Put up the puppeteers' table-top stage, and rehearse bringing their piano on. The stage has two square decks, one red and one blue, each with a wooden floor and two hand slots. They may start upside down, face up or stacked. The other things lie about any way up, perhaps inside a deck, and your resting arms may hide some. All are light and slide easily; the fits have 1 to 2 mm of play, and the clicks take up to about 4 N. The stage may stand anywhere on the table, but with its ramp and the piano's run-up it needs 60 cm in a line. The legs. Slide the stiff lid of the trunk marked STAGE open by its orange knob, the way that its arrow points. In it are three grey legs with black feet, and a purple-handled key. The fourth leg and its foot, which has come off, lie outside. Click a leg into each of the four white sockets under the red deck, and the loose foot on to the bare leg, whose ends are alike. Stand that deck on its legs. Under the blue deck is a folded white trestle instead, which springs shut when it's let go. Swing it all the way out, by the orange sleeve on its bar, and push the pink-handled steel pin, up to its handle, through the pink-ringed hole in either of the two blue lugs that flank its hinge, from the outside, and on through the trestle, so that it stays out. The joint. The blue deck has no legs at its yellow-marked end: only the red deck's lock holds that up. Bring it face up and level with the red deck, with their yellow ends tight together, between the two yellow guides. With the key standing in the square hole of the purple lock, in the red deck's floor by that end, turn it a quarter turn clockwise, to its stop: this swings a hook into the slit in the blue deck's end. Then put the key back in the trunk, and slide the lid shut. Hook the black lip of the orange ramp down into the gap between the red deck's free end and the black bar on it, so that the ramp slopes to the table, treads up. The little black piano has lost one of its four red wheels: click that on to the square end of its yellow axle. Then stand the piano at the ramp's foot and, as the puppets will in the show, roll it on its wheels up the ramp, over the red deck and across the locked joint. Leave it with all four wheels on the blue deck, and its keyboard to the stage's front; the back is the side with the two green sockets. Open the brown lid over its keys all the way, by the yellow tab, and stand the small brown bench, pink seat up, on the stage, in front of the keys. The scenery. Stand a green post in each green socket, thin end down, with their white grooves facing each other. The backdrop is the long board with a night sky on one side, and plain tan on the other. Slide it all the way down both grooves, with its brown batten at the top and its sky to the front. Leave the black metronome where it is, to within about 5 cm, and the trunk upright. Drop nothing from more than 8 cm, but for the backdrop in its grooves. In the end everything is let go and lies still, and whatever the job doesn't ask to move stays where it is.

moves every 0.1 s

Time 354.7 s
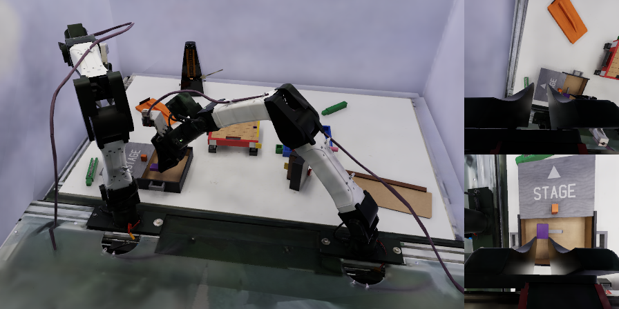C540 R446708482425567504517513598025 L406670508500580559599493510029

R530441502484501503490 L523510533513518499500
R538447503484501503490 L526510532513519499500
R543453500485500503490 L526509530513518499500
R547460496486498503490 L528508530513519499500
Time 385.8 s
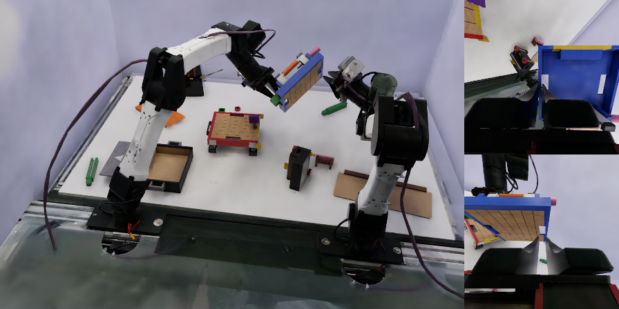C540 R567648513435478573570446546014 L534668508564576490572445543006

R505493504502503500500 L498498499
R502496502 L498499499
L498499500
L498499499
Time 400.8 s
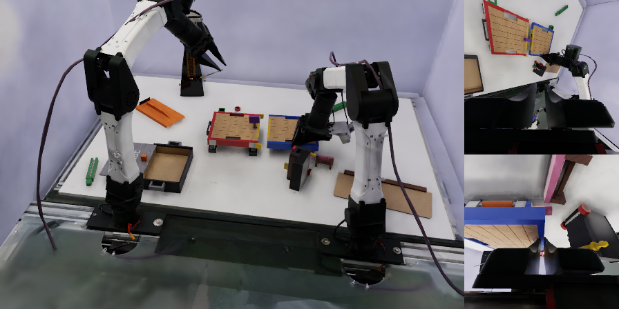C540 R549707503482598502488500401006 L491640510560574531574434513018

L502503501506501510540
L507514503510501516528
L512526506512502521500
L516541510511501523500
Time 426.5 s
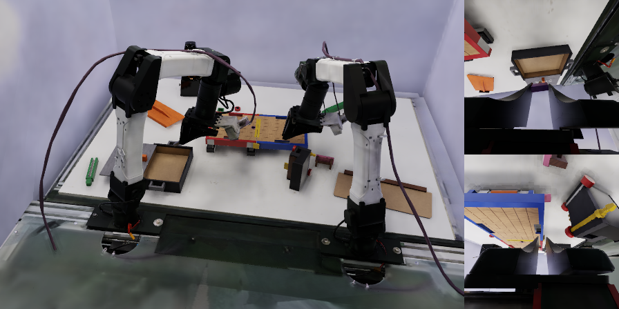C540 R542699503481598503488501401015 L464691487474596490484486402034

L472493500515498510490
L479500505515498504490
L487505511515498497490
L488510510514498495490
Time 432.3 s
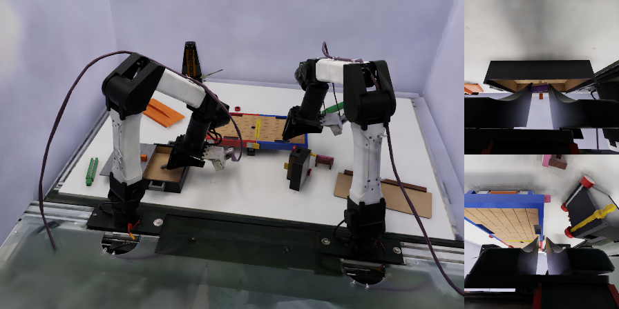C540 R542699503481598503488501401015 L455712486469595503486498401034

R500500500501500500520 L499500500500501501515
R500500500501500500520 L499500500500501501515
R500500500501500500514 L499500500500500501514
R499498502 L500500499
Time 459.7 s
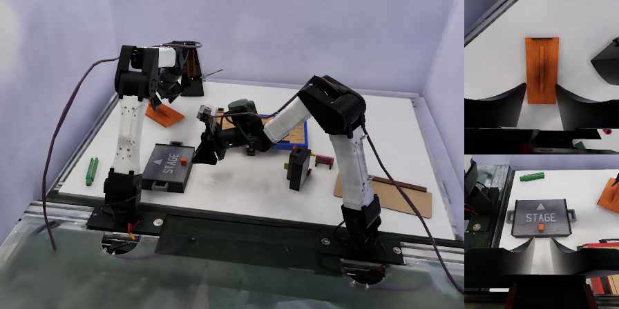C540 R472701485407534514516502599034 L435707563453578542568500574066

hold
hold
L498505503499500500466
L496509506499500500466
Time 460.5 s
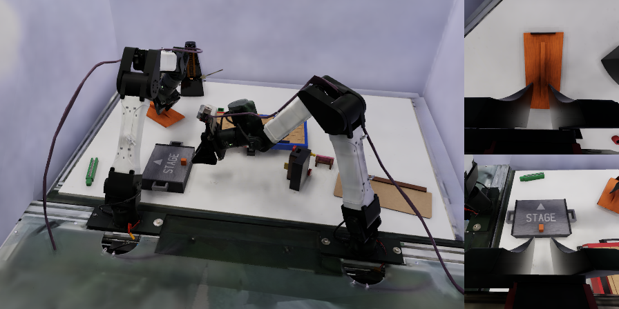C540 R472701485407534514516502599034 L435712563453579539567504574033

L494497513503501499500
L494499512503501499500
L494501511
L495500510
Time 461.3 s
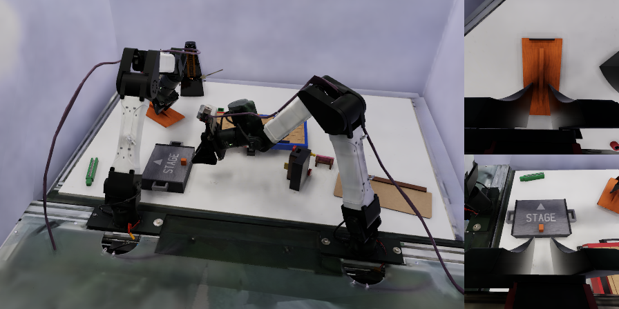C540 R471701485407534514516502599034 L433714566453578541567501575032

L498496505
L498496505
L499496504
L501496503
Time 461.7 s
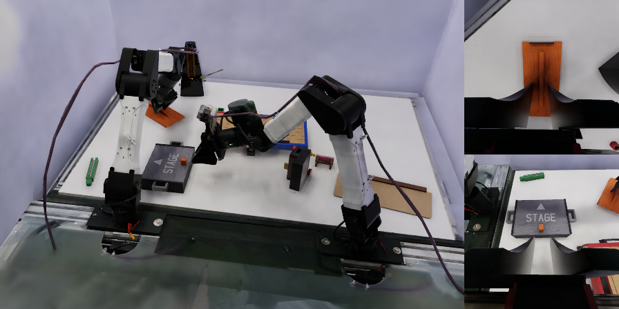C540 R471701485407534514516502599034 L432713566453578541567501574032

L502498502
L502499500
hold
hold
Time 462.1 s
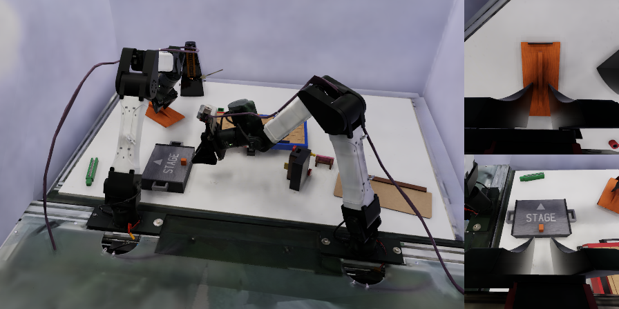C540 R471701485407534514516502599034 L432713567454578542568501574032

L501500500500500500468
L501500500500500500468
L501499500500500500481
L501500500500500500494
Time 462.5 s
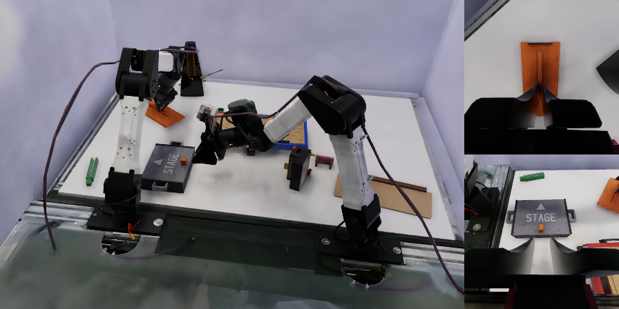C540 R471701485407534514516502599034 L432713567454578542568500573007

L500500500500500500494
L500500500500500500494
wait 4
R501500500499505499500 L500489500
R502499500497510498500 L500480499
R515495504495517497500 L500473499501506500494
R529490509494523496500 L500472497501512500494
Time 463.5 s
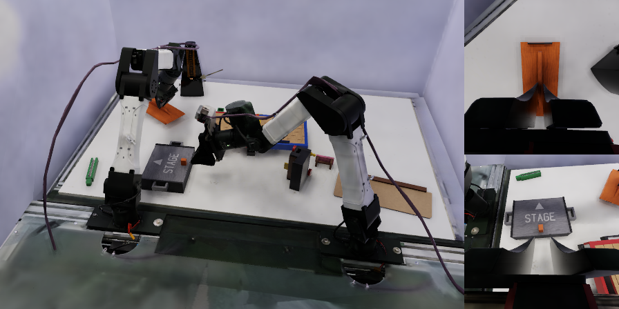C540 R472701486409536520523504597034 L433711568455578543569500572007

R544484513494523496500 L501474495501517501494
R550481514495521497500 L501470496504519501494
R553485516495519497500 L501467500507519500494
R556492516495517495500 L503467501509519500494
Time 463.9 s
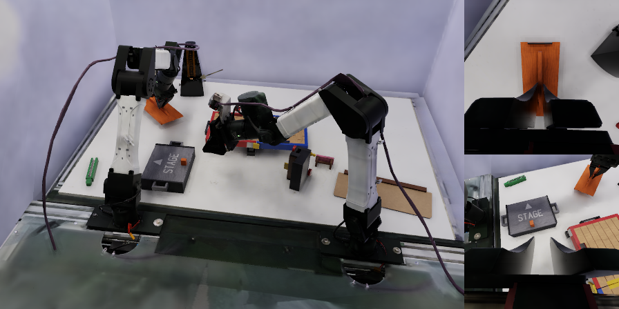C540 R481693489413537533538506592034 L434709566461579547579502561008

R556497514494515495500 L505469501509519501494
R555497511494513495500 L506472500509519501494
R554496509495512495500 L509472499510519501494
R554496508495511495500 L511472498511520501494
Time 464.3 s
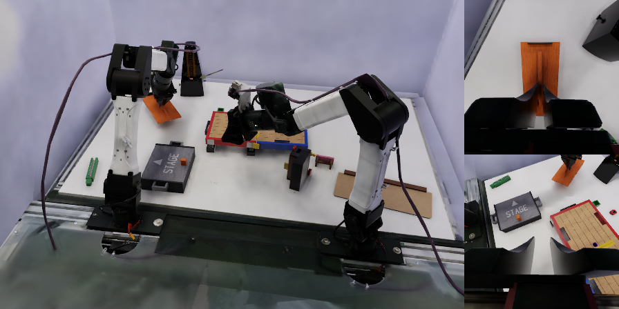C540 R495688495419540544550507586034 L435706564470577556588501547008

R553496506495510495500 L512470497511520501494
R553497506494509495500 L515468496512520502494
R553498505494509495500 L518468496513520502494
R551498504494507495500 L519469494512519502494
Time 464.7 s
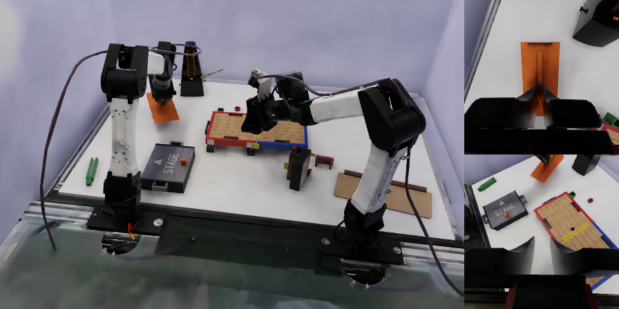C540 R510683500427543553561508579034 L437703561478574563595501531008

R548496503495506496500 L523469492513520502494
R546493503496505497500 L527469491513520502494
R544489504497505497500 L527469488513520502494
R543484505498505498500 L528468488514519503494
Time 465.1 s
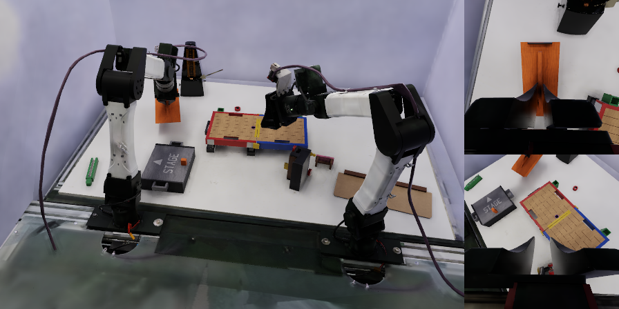C540 R527681503434548558570509571034 L443699556489570571599503513008

R543480506498505498500 L529468487514519503494
R542480506498505498500 L529469486514519503494
R542482506498506498500 L530469485514519503494
R542484505497506498500 L530469483515518503494
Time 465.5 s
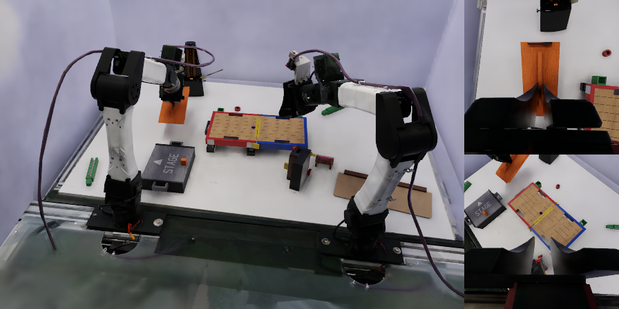C540 R538675508440549563576509565034 L450695552498565576600506498008

R542485504497507498500 L531469482515518503494
R542484504496510497500 L534468479516519503494
R542483504495513497500 L536466478517520503494
R533487502495511497500 L531469481515517502494
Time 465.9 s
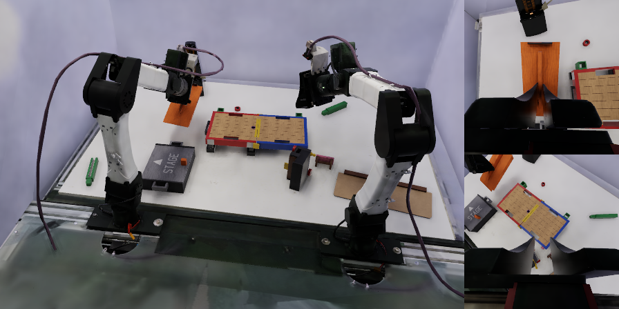C540 R552669511450553569584509554034 L460690543510557581597512479008

R526492500495515496500 L532469481516517503494
R518499498494518496500 L532469479517517503494
R513502497494517497500 L528474480515515503494
R509500497496512498500 L530472478517515503494
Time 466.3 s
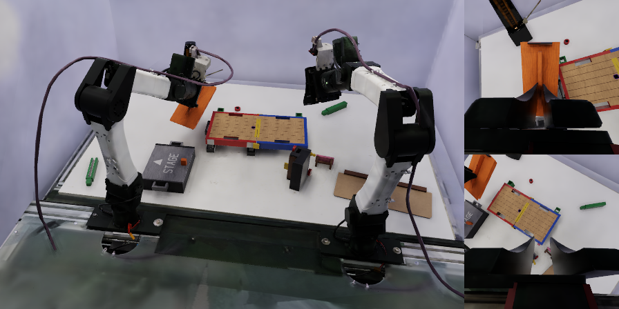C540 R557669512461558572590508542034 L469685537521550584592519466008

R507497498499508499500 L531469478518516503494
R506497499500505499500 L526474480516513503494
R504496498500503500500 L527472479518514503494
R503496498 L527470479520514503494
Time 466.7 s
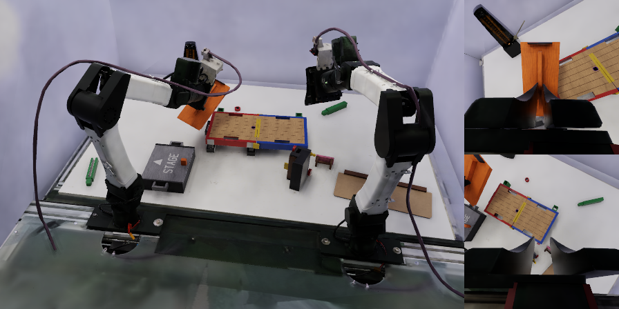C540 R558669512465559572592508538034 L478681530532542585585528454008

R502496498 L521475483517511502494
R501495499 L523472481519512503494
R501496500 L523470482521513503494
L526471477524515504494
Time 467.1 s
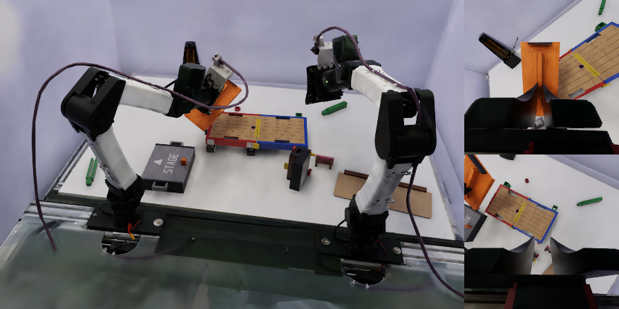C540 R559668511465559573592508537034 L485678525540535585577537448008

L527470477524516504494
L518472485521511501494
L514472488521510501494
L512473488521510500494
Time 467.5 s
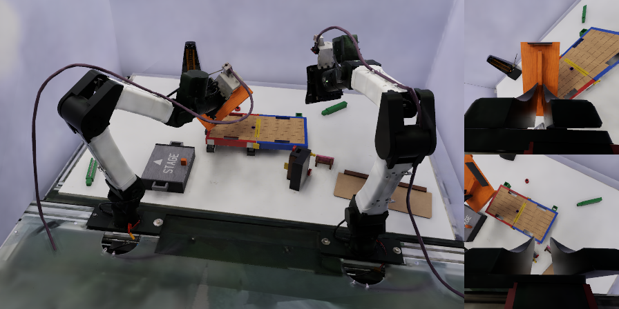C540 R559668511465558573592508537034 L492675519551524583566551445008

L512476487519510500494
L512475487520511500494
L511475488520511499494
L511477488520511499494
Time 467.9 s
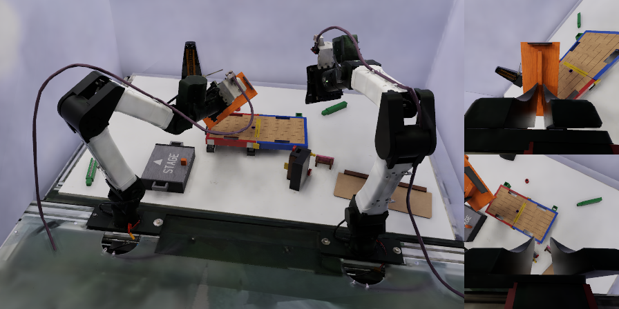C540 R559668511465558573592508537034 L495673517556515581559562447008

L510479489517510498494
L510479489519511499494
L510481489521512500494
L508486490518511500494
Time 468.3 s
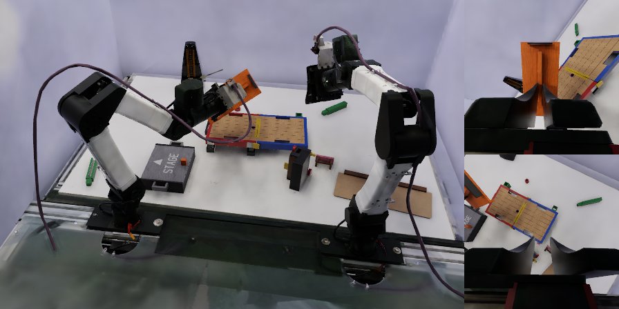C540 R559668511465558573592508537034 L497670515563506578553570452008

L507488491521512501494
L506487491524513501494
L505486491527514501494
L503485492529513501494
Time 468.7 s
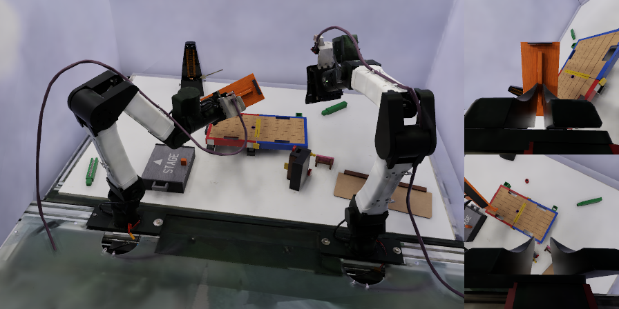C540 R559668511465558573592508537034 L499672515571498571544580458008

L502480491524511499494
L501477490519508497494
L500477490514506496494
L498482491510504496494
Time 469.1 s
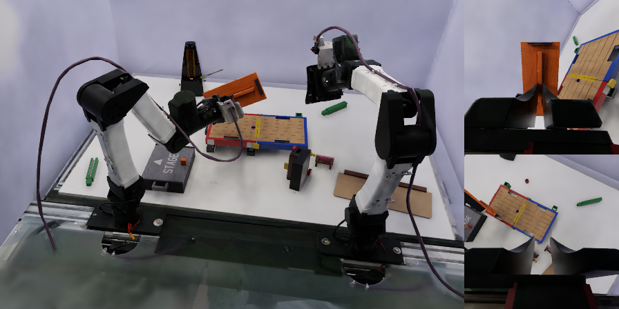C540 R559668511465558573592508537034 L500669514575488565541585467008

L497489493506502497494
L496493494504502498494
L497495495503501498494
L498495497502501498494
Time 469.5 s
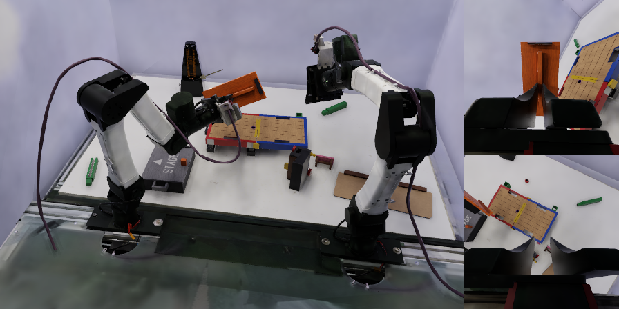C540 R559668511465558573592508537034 L499668513576486563542586469008

L499494498
L499496499
hold
hold
hold
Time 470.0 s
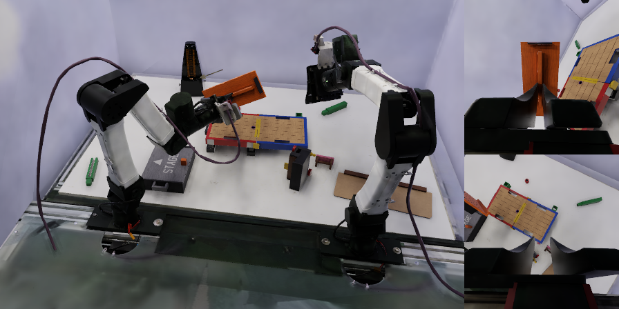C540 R559668511465558573592508537034 L499667513576484563542586470008

R500502500495500503540
R501502500490501507540
R498501501484500512540
R496502499479500516518
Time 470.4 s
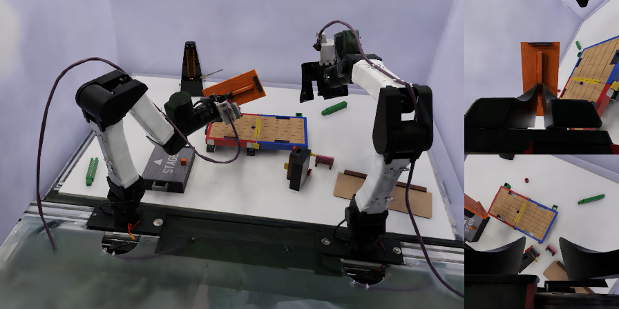C540 R559667513464561571593513536077 L499666513576483562543586471008

R490501496476499518513 L500502500
R485500493475498519500 L500503500
R479497492474498520500 L501503500
R477495492473498521500 L501503500
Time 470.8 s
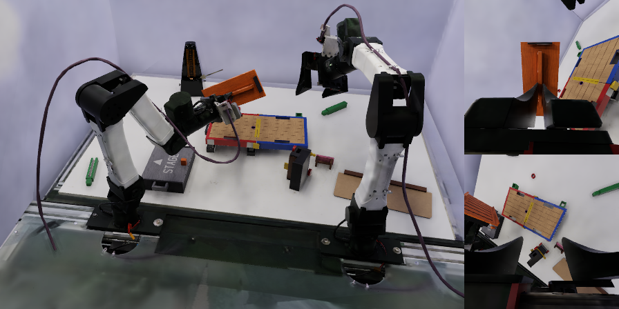C540 R558665515456567559590532531090 L499666513576483563543586471008

R473492492473498521500 L501502500
R471490492472498521500 L501502500
R469488491472498521500 L501502500
R468486491471498521500 L501502500
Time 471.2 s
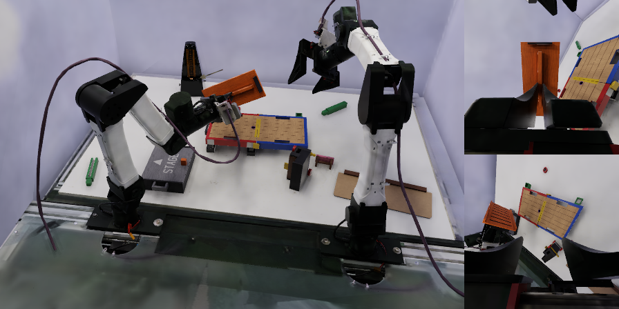C540 R550660519443570544582554521090 L499666513576483563543586471008

R467486490471498522500
R467485489470498522500
R466486487470498522500
R466486487469498522500
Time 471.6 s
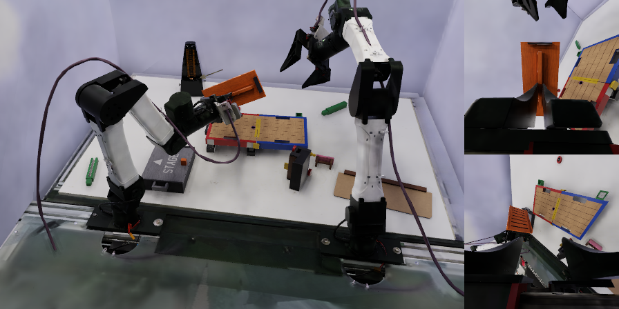C540 R544656522433567532573568509090 L499666513576484563542586470008

R468489485469497522500
R470490485469497522500
R472494483468497522500
R472495483468498522500
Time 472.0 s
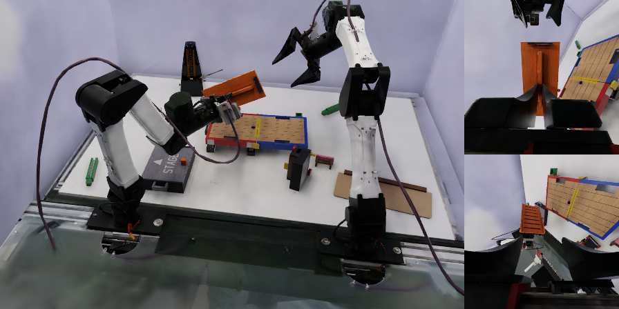C540 R537655523422560517559580491090 L499666513576484563542586470008

R471497482469498522500
R470498483471498522500
R476496486478498518500
R478498490485498514500
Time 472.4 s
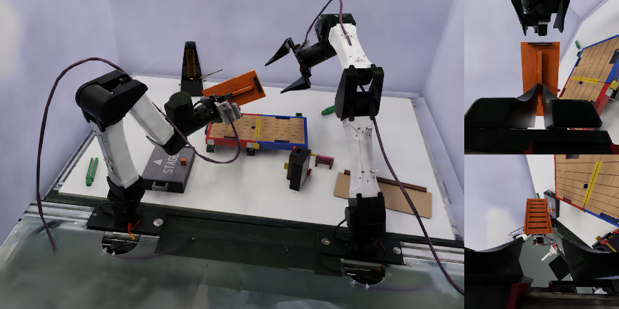C540 R531657520415552504549583473090 L499666513576484563542586470008

R481494494493498510500
R482496495495498508500
R483492493498498507500
R485491493498498507500
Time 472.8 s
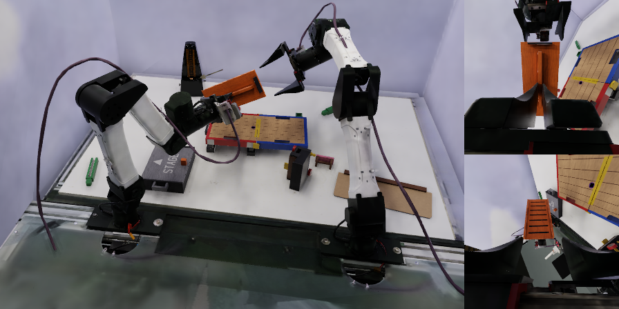C540 R527659520413549502546583468090 L499666513576484563543585470008

R486491492499498507500
R487486492500499507500
R488485490500498506500
R490482490501498506500
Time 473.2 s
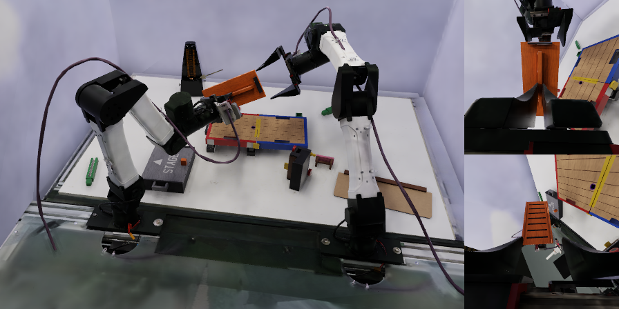C540 R524662521413549501545582466090 L499667513576484563543585470008

R493481490501498506500
R495481490501498506500
R496482489500498506500
R496482488500498506500
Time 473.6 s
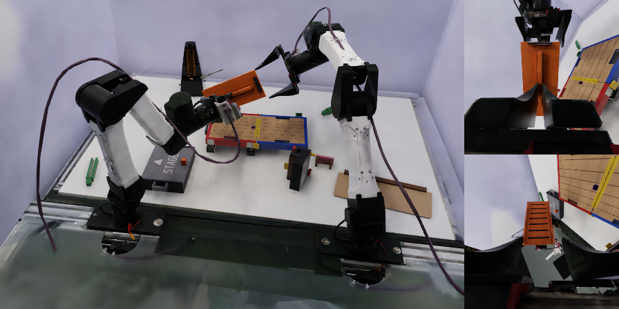C540 R523662521412548501545583467090 L499667513576484563543585470008

R496484490500498505500
R497488493500499504500
R498494497
hold
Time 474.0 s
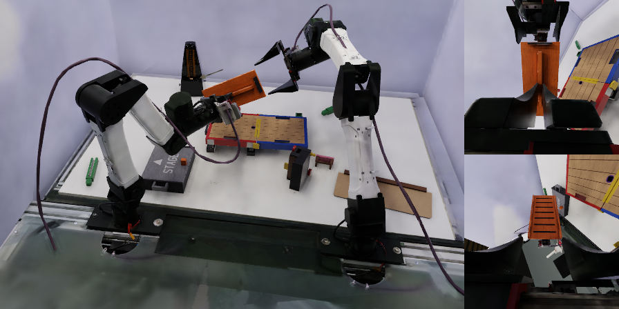C540 R522657518410543501541586468090 L499667513576484563543585470008

R500504501
R500504501
R500504501
R501503501
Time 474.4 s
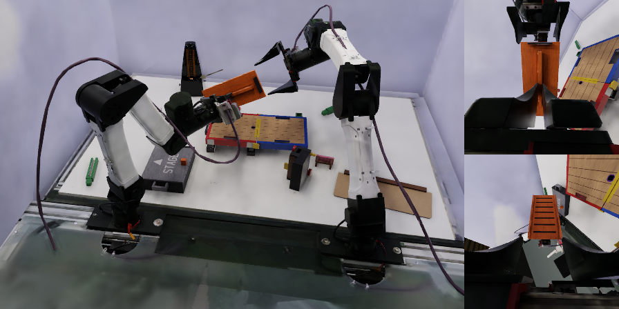C540 R522657518410543500541585468090 L499667513576484563542585470008

R501503501
R500503501
R500502501
R500502501
R501502501
R499504501
R498507500
R498508500500499500500
R498504500
R499498500
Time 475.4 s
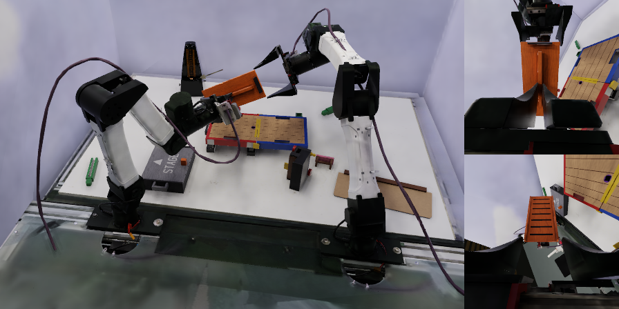C540 R522660518410543499541585466090 L499667513576484563542585470008

R499497500
R499497500
R499497500
R499497500
R500497501
R500497501
R500497501
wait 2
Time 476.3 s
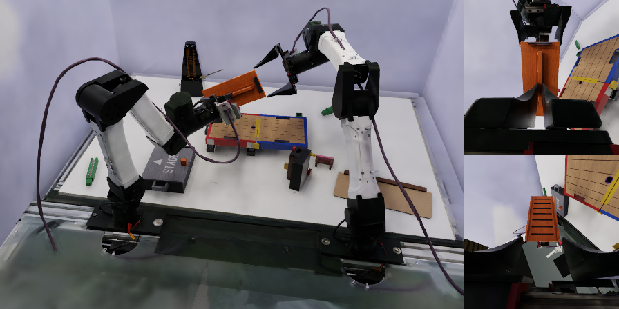C540 R521659518410543500541585468090 L499667513576484563542585470008

hold
hold
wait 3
R497503500
R493505500
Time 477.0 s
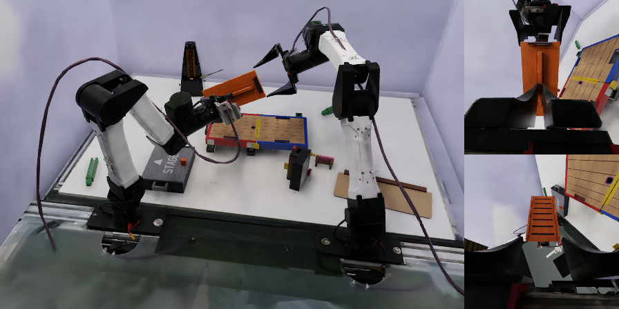C540 R521659518410543500541586469090 L499667513576484563542585470008

R489507500
R487509500
R488510500
R489507500
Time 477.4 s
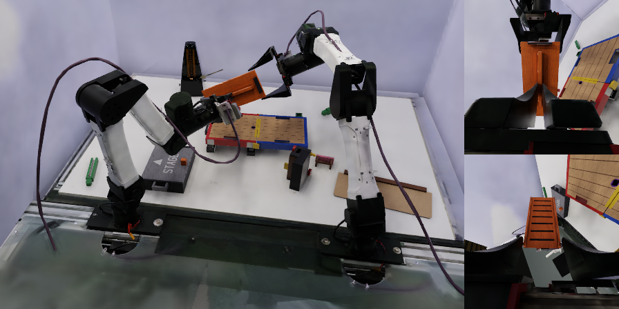C540 R517661518410543498541586469090 L499667513576484563542585470008

R490505501
R489504500
R489504500
R489504500
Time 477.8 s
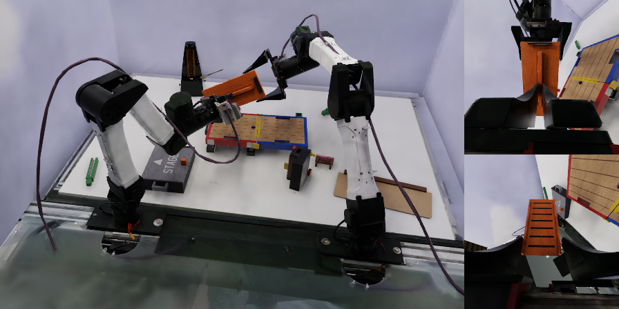C540 R513663518409542497540586469090 L499667513576484563542585470008

R490504501
R490505502500503499500
R491505502500503498500
R492505501500503498500
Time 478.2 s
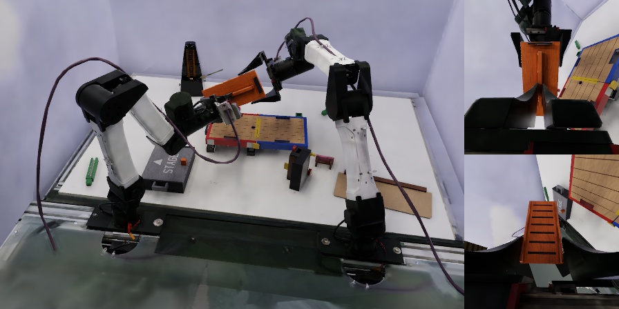C540 R510665518409541497540586469090 L499667513576484563542585470008

R493503501500503498500
R494505501500503498500
R494505502500503497500
R494505502500503497500
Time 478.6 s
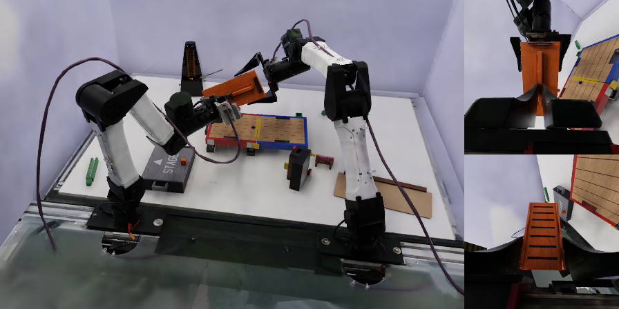C540 R507666518409541497540586469090 L499667513576484563542585470008

R496504502500503497500
R498504502500503498500
R501504502500504497500
R501504502500504497500
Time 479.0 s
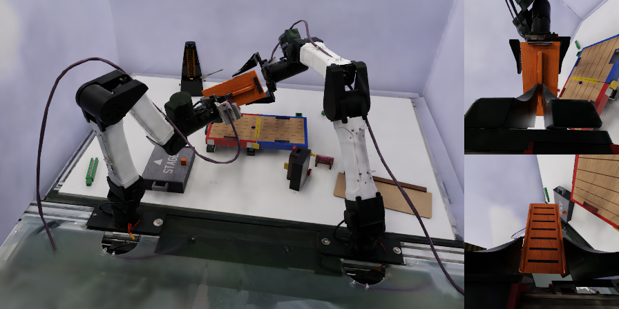C540 R506666518409541497540586469090 L499667513576484563542585470008

R502503501500503497500
R502501501500503498500
hold
hold
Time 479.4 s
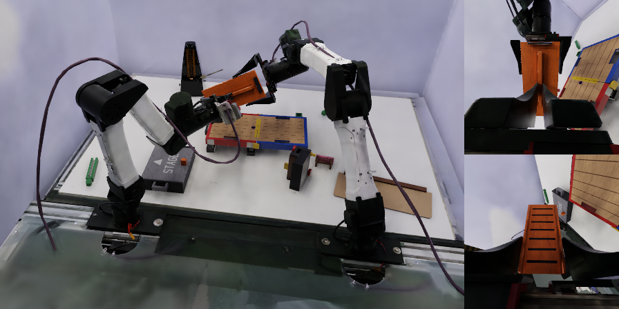C540 R506666518409542499540586468090 L499667513576484563542585470008

hold
hold
R500503500
R500502500
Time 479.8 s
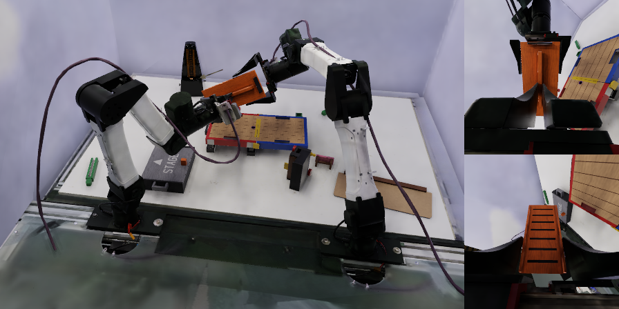C540 R506666518410543500541585467090 L499667513576484563542585470008

hold
hold
hold
R500500500500500500478
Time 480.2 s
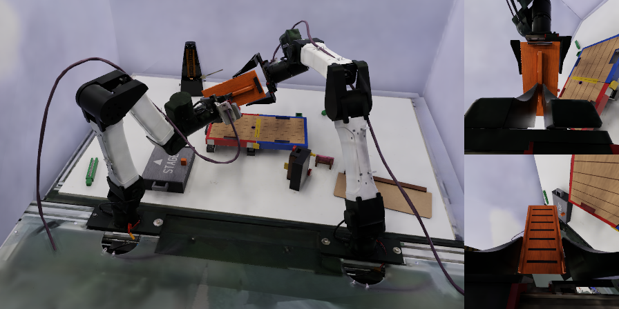C540 R506667518410543499541585467087 L499667513576484563542585470008

R500500500500500500478
R500500500500500500484
R500500500500500500485
R500500500500500500485
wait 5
L500499500501500500514
L500499500501500500514
